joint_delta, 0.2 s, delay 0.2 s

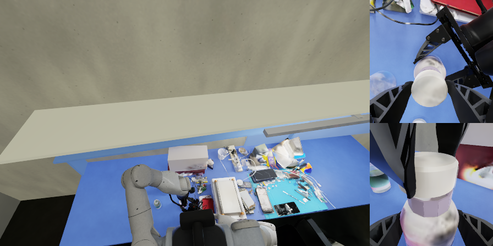R joints -84 -51 18 -102 25 -5 -24, 307 51 46, 69 64 -34, 68 -73 0, 60. L joints -26 -80 53 -112 -103 39 1, 304 51 121, -1 0 -100, -99 -13 1, 47. Camera -72 34 1288, 69 -5 -73, -11 -99 -4

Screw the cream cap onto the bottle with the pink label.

R500500500500500500500484 L514482510512495484507482
